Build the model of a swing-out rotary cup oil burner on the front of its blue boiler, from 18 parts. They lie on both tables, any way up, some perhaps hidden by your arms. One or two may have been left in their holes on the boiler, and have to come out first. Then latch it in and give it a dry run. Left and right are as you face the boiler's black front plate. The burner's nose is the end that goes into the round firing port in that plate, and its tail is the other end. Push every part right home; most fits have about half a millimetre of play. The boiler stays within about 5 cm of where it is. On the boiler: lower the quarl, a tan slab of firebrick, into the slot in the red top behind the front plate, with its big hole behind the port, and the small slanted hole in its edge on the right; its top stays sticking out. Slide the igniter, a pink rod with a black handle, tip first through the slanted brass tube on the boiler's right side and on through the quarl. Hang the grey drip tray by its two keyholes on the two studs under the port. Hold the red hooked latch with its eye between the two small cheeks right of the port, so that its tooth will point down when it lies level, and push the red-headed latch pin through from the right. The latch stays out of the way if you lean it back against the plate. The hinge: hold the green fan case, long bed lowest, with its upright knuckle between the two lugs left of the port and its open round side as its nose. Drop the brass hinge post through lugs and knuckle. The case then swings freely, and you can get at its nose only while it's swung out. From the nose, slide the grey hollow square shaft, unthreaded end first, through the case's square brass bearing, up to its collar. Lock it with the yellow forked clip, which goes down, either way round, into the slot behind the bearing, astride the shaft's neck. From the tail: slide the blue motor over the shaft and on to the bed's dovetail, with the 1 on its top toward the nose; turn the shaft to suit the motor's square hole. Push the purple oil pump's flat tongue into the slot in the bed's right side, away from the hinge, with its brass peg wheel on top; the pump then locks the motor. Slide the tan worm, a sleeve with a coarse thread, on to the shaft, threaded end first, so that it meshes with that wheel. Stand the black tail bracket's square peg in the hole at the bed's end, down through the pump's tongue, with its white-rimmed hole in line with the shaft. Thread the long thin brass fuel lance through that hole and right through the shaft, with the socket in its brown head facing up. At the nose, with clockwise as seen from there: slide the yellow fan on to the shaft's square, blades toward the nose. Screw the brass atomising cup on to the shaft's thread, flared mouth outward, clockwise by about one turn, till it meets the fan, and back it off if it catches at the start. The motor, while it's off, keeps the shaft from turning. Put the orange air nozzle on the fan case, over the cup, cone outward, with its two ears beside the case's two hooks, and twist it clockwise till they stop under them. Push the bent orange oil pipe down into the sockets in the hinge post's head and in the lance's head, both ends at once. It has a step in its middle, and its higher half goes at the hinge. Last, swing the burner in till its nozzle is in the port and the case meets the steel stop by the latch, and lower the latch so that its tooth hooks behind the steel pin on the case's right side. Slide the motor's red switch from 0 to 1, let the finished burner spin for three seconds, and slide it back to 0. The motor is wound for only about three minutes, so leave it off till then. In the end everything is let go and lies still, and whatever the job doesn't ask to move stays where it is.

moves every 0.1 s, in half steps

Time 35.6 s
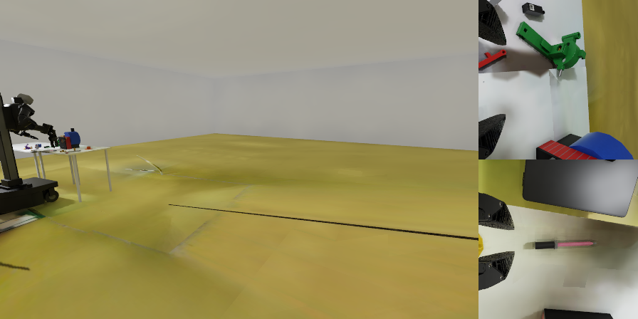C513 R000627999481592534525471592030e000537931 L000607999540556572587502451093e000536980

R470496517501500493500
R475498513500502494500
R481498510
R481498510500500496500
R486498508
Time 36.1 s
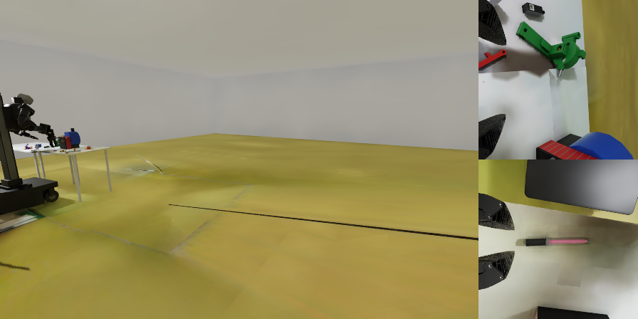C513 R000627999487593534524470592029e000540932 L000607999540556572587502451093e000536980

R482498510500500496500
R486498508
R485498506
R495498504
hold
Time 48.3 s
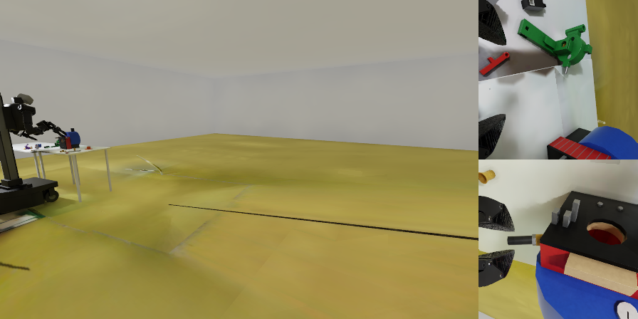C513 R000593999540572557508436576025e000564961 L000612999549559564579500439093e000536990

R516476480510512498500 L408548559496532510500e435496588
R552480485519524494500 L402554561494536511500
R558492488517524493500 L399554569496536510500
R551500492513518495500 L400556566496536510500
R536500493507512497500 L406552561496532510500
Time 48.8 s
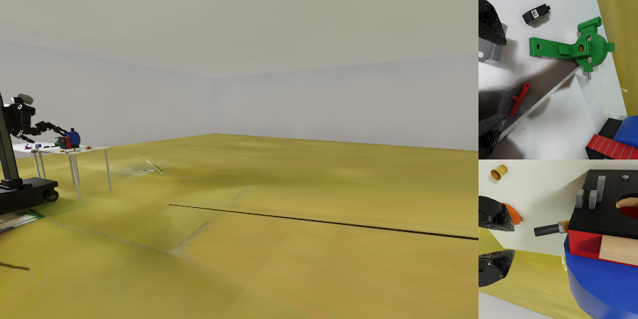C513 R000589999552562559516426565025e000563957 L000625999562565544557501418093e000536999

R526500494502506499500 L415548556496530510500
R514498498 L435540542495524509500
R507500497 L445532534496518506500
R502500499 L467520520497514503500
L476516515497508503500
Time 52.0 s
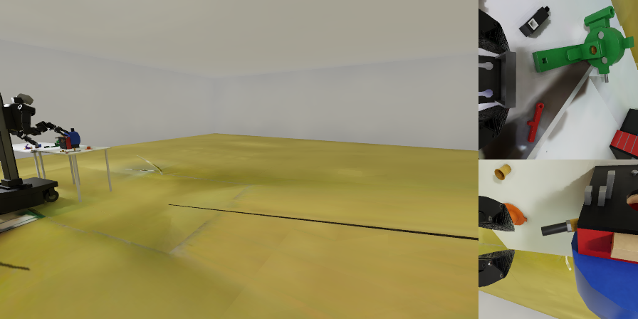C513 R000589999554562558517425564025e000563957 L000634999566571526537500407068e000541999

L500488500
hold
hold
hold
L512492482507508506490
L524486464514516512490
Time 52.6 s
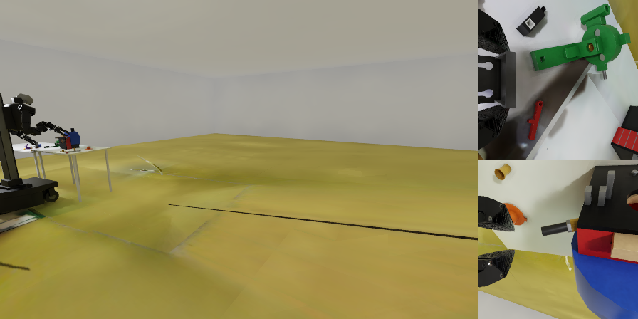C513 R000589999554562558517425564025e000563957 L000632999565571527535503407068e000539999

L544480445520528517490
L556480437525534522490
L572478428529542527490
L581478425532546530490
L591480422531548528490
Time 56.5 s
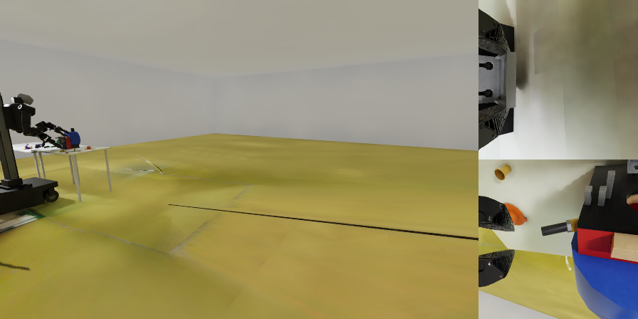C513 R000589999554562558517425564025e000563957 L000638999533573560412500548068e000567999

L506498508
L506498508
L508498508
L508498508e507494517
L507498510e508492518
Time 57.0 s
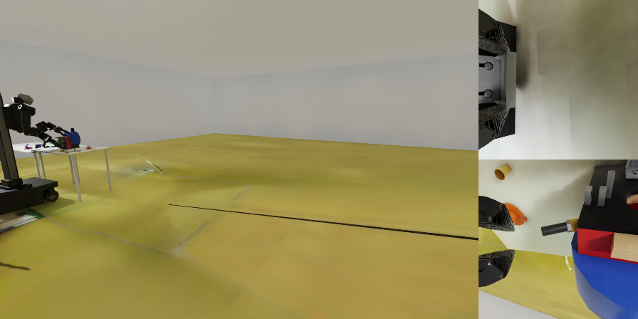C513 R000589999554562558517425564025e000563957 L000638999533573560412500548068e000566999

L506498508
L502500506
L504498505
L504496505
L504496505
L504496505
L502496506
L502496506
L504496505
L504496505
L502496506
L502496506
L504496505
L504496505
L502496506
L502500504
L503502503
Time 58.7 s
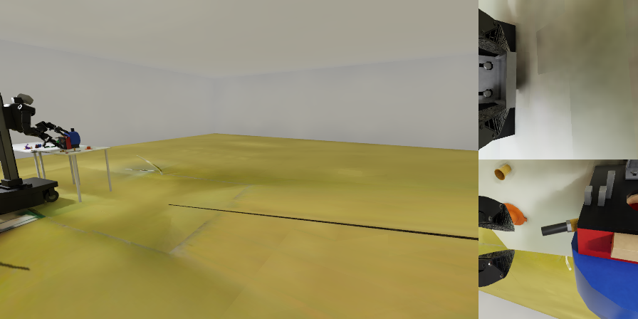C513 R000589999554562558517425564025e000563957 L000638999533573560412500548068e000566999

L502504504
L501506502
L501506502
L501506502
L501506502
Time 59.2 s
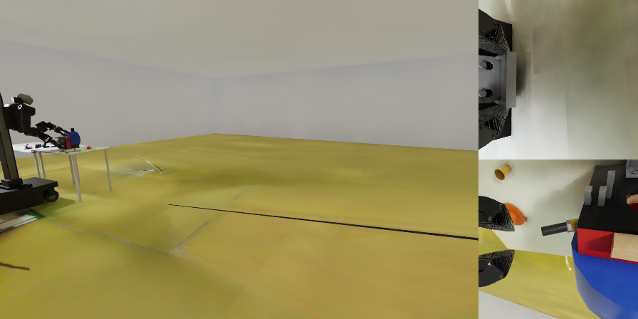C513 R000589999554562558517425564025e000563957 L000640999533573560412500548068e000566999

L500506500
Le501496508
Le502496510
hold
hold
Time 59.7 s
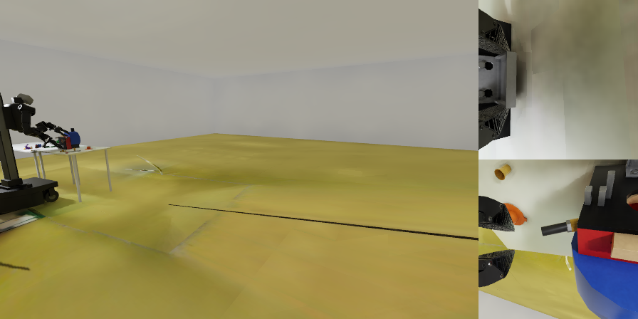C513 R000589999554562558517425564025e000563957 L000640999533573560412500548068e000565999

hold
L500502500500500500514
L500502500500500500512
L500502500500500500510
hold
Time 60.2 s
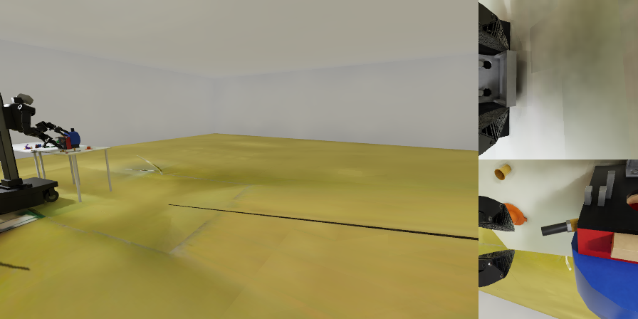C513 R000589999554562558517425564025e000563957 L000641999533573560412500548079e000565999

hold
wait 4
L494482485
L486466473
L484460463
L483462464
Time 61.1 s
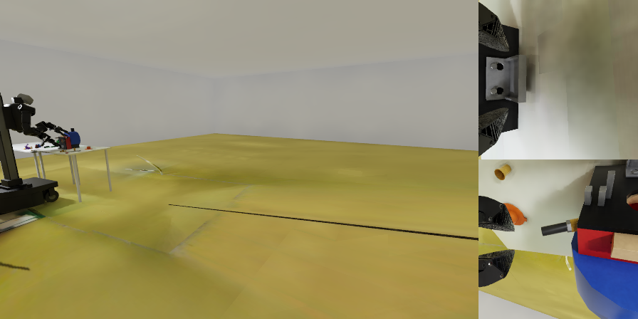C513 R000589999554562558517425564025e000563957 L000634999532572561412500547079e000566999

L474468470485488491500
L466474477473474483500
L440484497465462478460
L420492510461458475460
L398502526461456475465
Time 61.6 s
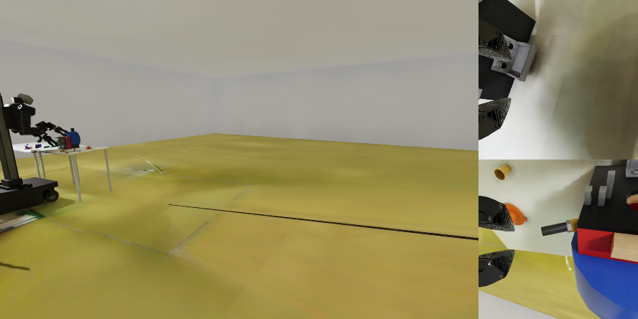C513 R000589999554562558517425564025e000563957 L000630999531582548405526518047e000566999

L390508531461456475484
L384512538461454475495
L381514542461454475500
L381512542461456475500
L381510542462456477500
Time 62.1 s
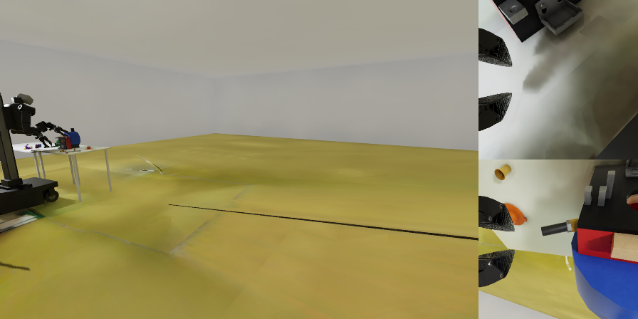C513 R000589999554562558517425564025e000563957 L000633999536588529415544472037e000560999

L383508543463456479500
L386506539464456476500
L386504539464456476500
L387506537463456479500
L388506539463456479500
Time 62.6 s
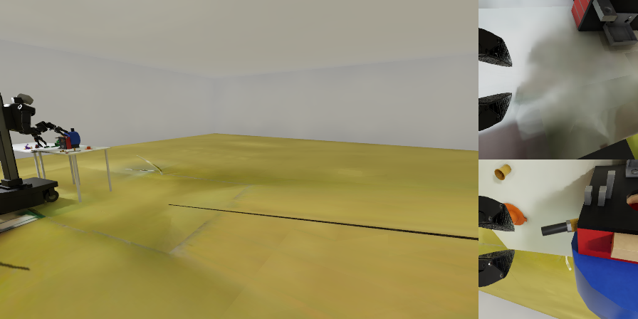C513 R000589999554562558517425564025e000563957 L000635999550586512450540423037e000544999

L387506537463456479500
L386506538463456479500
L387506537463456479500
L395506534466458482500
L406506529469462483500
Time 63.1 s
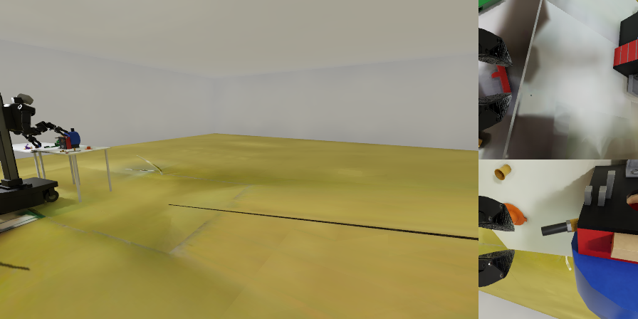C513 R000589999554562558517425564025e000563957 L000636999563577505487518402037e000537999

L426506520474470485500
L439506519479476487500
L460502513485484491500
L471502512491488495500
L489496509497494497500
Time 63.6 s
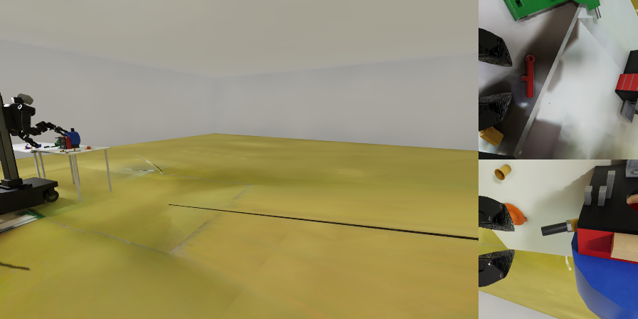C513 R000589999554562558517425564025e000563957 L000637999570571505507500400037e000538999

L496498506
hold
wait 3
L520516502
L541532504
L546538500
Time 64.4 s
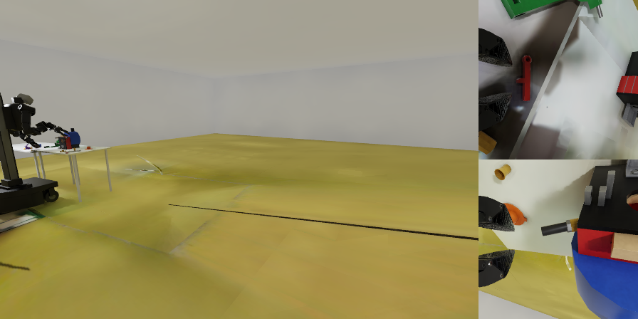C513 R000589999554562558517425564025e000563957 L000641999570571505508500400037e000542999

L540536503
L529528503
L520520502
L512512502
L506510500
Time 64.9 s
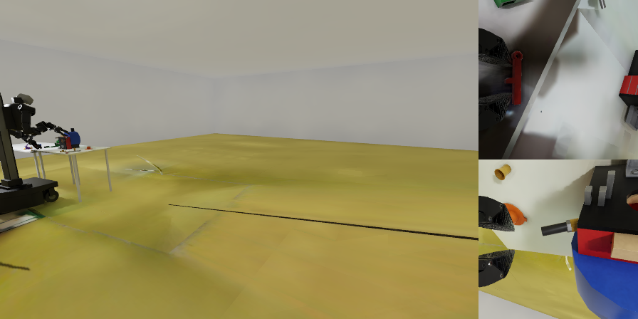C513 R000589999554562558517425564025e000563957 L000646999571571505508500400037e000548999

L502506499502500499463
L500502500502500499463
L499502498501500502474
L499502498501500502493
L497502497500500500493
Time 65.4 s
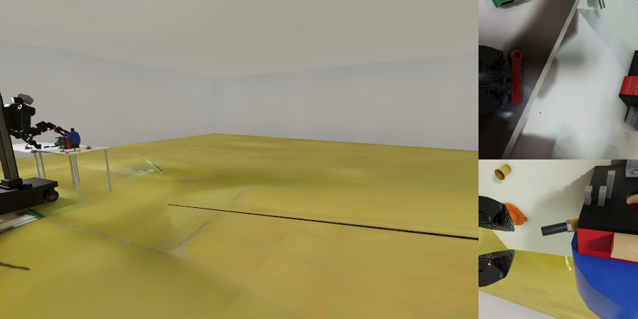C513 R000589999554562558517425564025e000563957 L000646999571570506508501400008e000548999

L497502497500500500493
L497496499
L497488499
L499468498
L500454500
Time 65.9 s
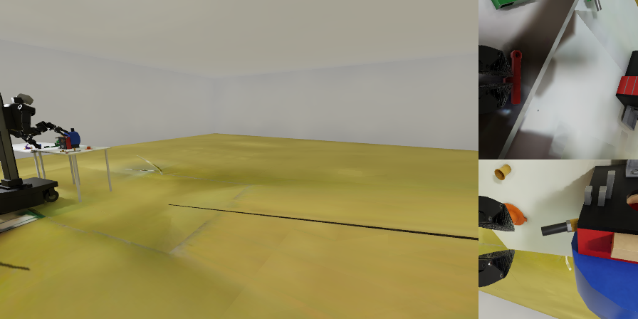C513 R000589999554562558517425564025e000563957 L000644999571570506509500400008e000546999

L500448500
L500448500
L500468500
L500488500
hold
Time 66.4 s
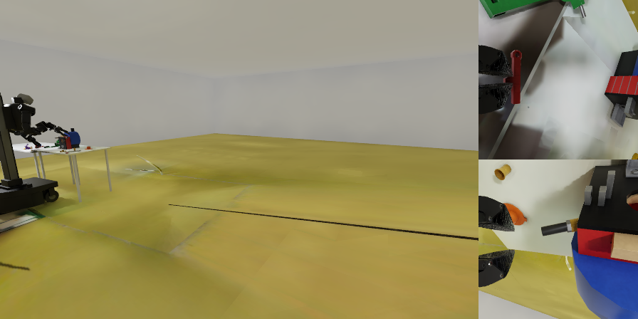C513 R000589999554562558517425564025e000563956 L000635999571570506508500400008e000541999

hold
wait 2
R509510481499506507500
R519518462499512513500
R532528437499518522500
R539536423498522527500
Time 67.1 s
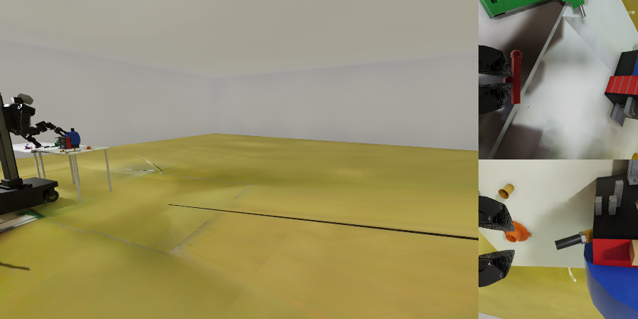C513 R000593999551568553530428563025e000562953 L000635999571570506508501400008e000541999

R552538408497526529516
R555544399497528534516
R560542394497532534512
R559542393497532534505
R560542394497530534500
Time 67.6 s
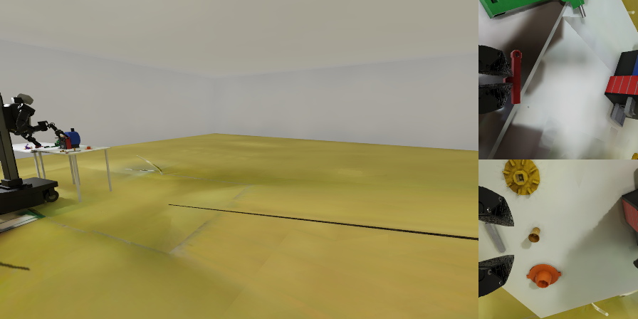C513 R000605999538583540565445552041e000554940 L000635999571570506508501400008e000541999

R563542391496532532500
R563544393496532532500
R561546392495532535500
R564544390495532535500
R564544390496532532500
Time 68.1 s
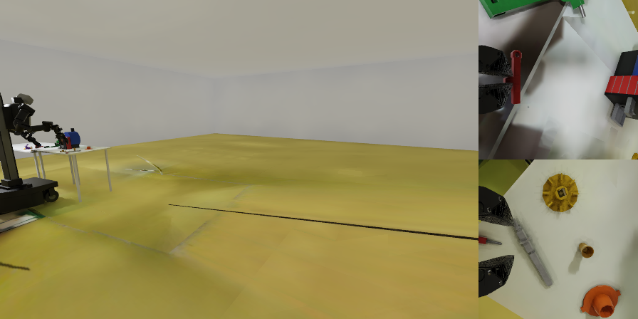C513 R000618999515594529592476530041e000550935 L000635999571570506508501400008e000541999

R557540400497530529500
R551536411497528529500
R544530429497522523500
R537524443499518518500
R523516462499512513500
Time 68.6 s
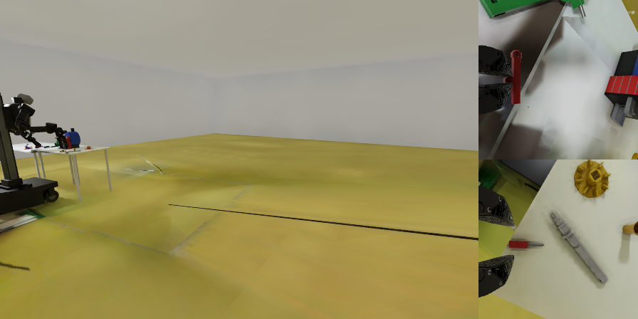C513 R000627997499597526599498511041e000550936 L000635999571570506508501400008e000541999

R518510471499508507500
R508504488
R502502495
hold
hold
R500524511
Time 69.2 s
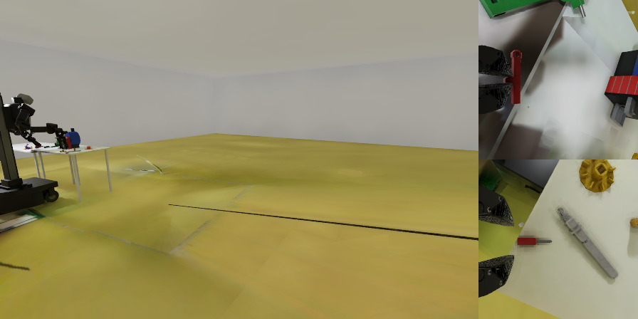C513 R000628995498597526600500508041e000550937 L000635999571570506508501400008e000541999

R503548523499500503500
R499556522
R501550517
R498538510
R497528508
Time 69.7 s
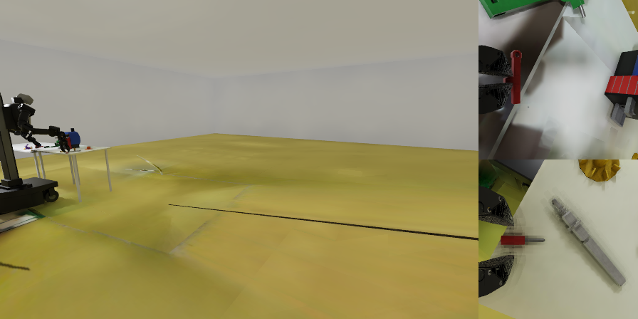C513 R000640999497597525600501508041e000553941 L000635999571570506508501400008e000541999

R498518505
R499512503
R501506502500502500460
R500502500500500500460
R500502500500500500469
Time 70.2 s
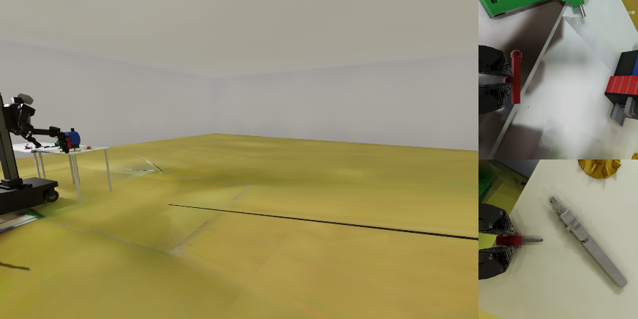C513 R000641999497597525600501508013e000553942 L000635999571570506508501400008e000541999

R499502498500500500488
R499502498500500500488
R499502498500500500488
R499494498
R499488498
R500470500
R500456500
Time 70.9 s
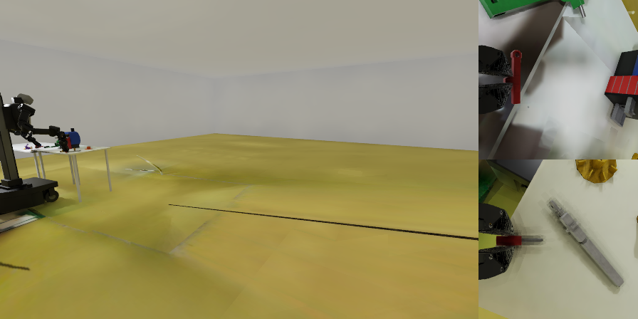C513 R000639999496597525600502508013e000553942 L000635999571570506508501400008e000541999

R504450500
R504450498
R504470498
R502490499
hold
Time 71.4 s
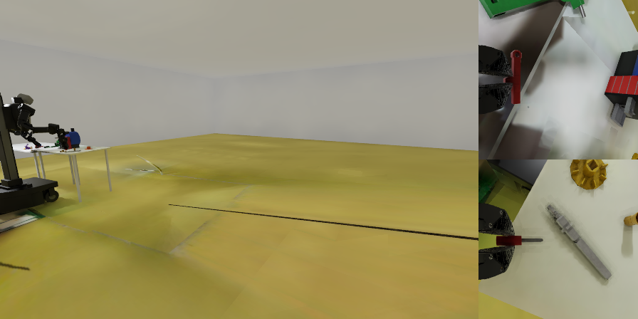C513 R000630999497597526600501508013e000551939 L000635999571570506508501400008e000541999

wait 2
R487496516502494495490 L500476500497498499493
R475490534507488491490 L502454499494496496493
R459486557511478485490 L504424500491494495493
R452482566512474482490 L506408498489494494493
R439478582516470480490 L516388497485492491493
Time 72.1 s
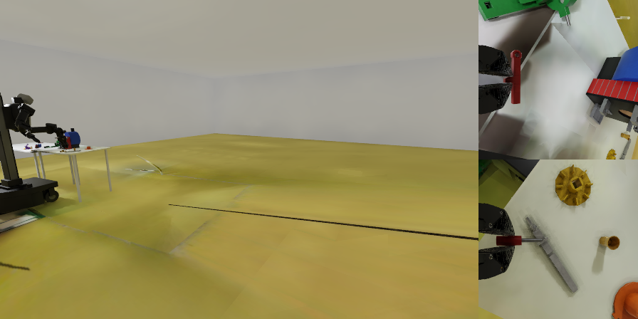C513 R000626999504594533596488524013e000551937 L000618999574568504514491401008e000534999

R436476590517468478490 L522380495482488488493
R430476592517466478490 L534376492482488488493
R433476593516466476490 L538380493482488488493e488474497
R433476593517466478490 L549382488481488486493e492482506
R432474596516466480490 L553388486482488488493
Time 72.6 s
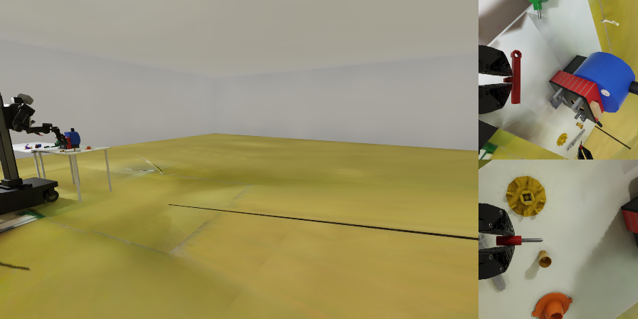C513 R000620999511586549580463547013e000551935 L000589999581559501524469408008e000529999

R436474594515468479490 L563392484482488488493
R437470598517468478490 L571392487481488486493
R435472597517466478490e526504511 L576398485481488486493
R437472598517466478490e533506516 L580404484483486485493
R437476587515466479490 L585412481483488485493
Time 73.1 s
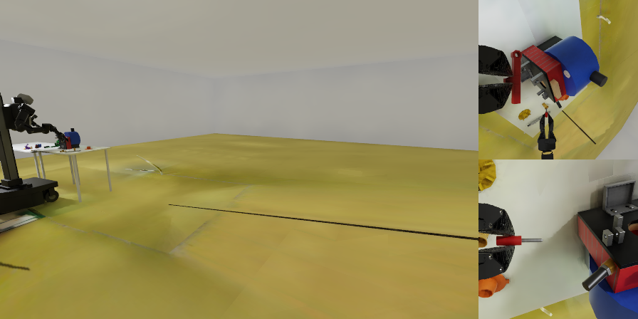C513 R000613999512577563557443559013e000552937 L000566999586550501530450419008e000533999

R440478580516468480490 L588420478481488486493
R446488558513474484490 L592430476479486485493
R453494542511478485490 L598438474477486486493
R460500528507488491490 L604452465475488487493
R465502519 L608460459474488485493e534526540
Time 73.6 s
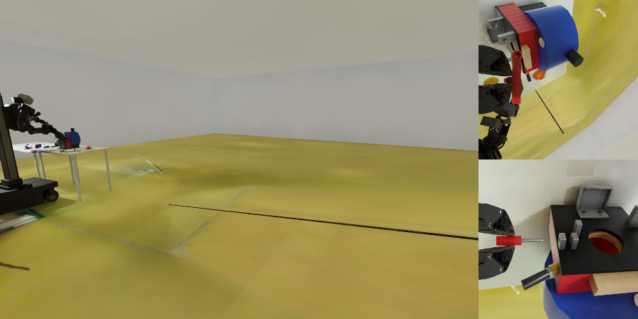C513 R000610999508568572534430562013e000554941 L000547999592538505533429438008e000536999

R479500511 L615472454471486484493e557558526
R490498507 L621476451471486482493
L623496446468486481493
L623510446467486479493
L616532445466486477493
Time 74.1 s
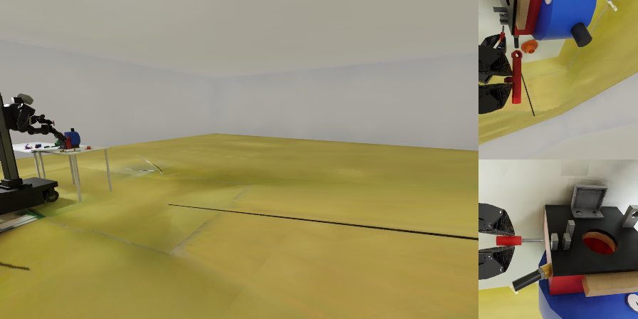C513 R000610999508568573534429562013e000555941 L000546999596525512528411463008e000556999

L607552450467484479493
L592578455464484482493
L582592457466484482493
L564610466467484484493
L552620469468486485493
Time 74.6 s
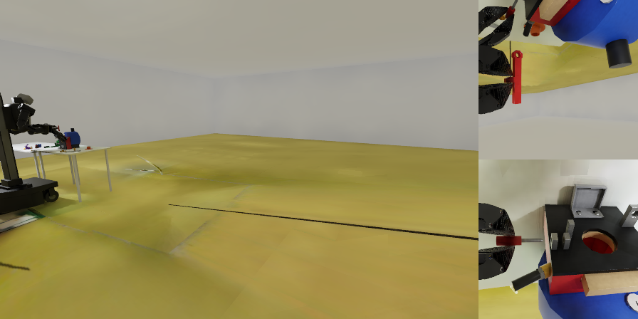C513 R000610999508568573534429562013e000555941 L000563999597513521515402490008e000568999

L535618485474486489493
L524612494476488490493
L512592503482490493493
L507576506485494495493e512504508
L508554509492496497493e506504526
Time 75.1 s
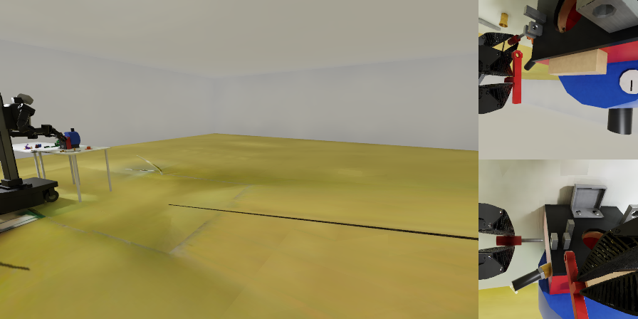C513 R000610999508568573534429562013e000555941 L000588999595508530506401510008e000570999

L509542511
L509522505
L503508503
hold
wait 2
L504508500
